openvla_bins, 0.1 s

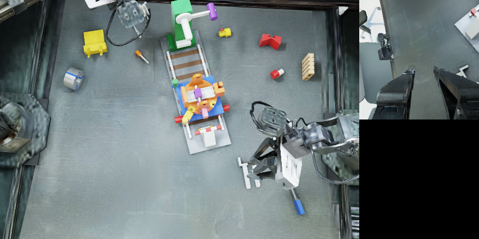R 157 107 762, -68 38 63, 24 -69 68, 25. L -142 -288 876, 3 16 99, 88 -47 5, 14. Camera 948, 1 -25 -97

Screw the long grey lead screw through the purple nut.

124 130 129 122 128 134 97 132 134 127 130 129 125 0
